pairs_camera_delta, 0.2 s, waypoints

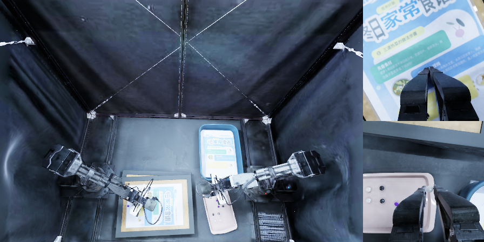R 143 376 1085, -43 47 77, -20 -88 42, 9. L -172 445 1094, 40 56 73, -39 82 -42, 0. Camera 1238, 3 -44 -90

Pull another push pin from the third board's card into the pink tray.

R: position x=+60 y=+23 z=+2 rotation rx=-0.1 ry=-2.0 rz=-1.9 grip=-9 | L: position x=-7 y=+1 z=+6 rotation rx=+0.5 ry=-1.2 rz=+1.0
